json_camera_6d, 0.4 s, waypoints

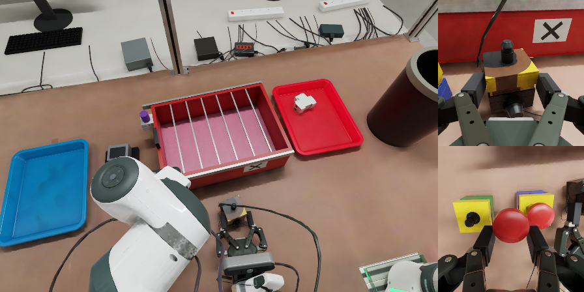R -121 216 635, 5 47 88, 99 -17 4, 45. L 52 215 730, -12 -72 69, 99 -11 6, 66. Camera 790, -1 -48 -88
{"right": {"position": [-0.121, 0.216, 0.635], "rotation": [-0.165, -0.867, 0.470, 0.985, -0.168, 0.036], "gripper": 0.045}, "left": {"position": [0.052, 0.215, 0.730], "rotation": [-0.034, -0.689, -0.724, 0.992, -0.110, 0.058], "gripper": 0.066}}

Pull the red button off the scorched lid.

{"right": {"position": [-0.152, 0.210, 0.622], "rotation": [-0.175, -0.863, 0.474, 0.984, -0.158, 0.077], "gripper": 0.005}, "left": {"position": [0.051, 0.215, 0.730], "rotation": [-0.033, -0.688, -0.725, 0.992, -0.109, 0.058], "gripper": 0.026}}
